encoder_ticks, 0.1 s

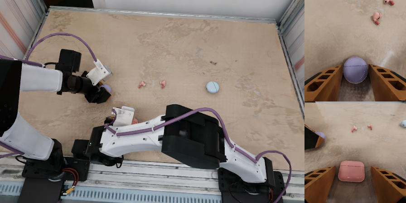R joints 86 137 98 -62 54 102, 165 95 29, 80 -17 -58, -19 -98 1, 76. L joints -5 90 32 -4 26 35, 299 208 18, 39 -46 -80, -75 -66 2, 49. Camera -125 8 716, 48 1 -87, 6 -100 2
3026,3611,3166,1347,2659,3203,76,1996,3069,2411,1999,2342,2452,49

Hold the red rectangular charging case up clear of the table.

3030,3639,3182,1355,2660,3218,77,1996,3069,2411,1999,2342,2452,45
